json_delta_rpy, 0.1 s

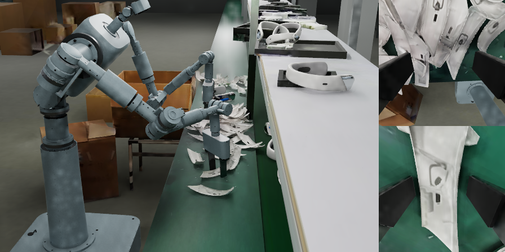R 517 -19 14, 8 7 -99, 61 -79 0, 72. L 447 408 132, -1 0 -100, -4 -100 0, 88. Camera 563 -1778 865, -9 93 -34, 100 10 0

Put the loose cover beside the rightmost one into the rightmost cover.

{"right": {"grip": 0.74}}
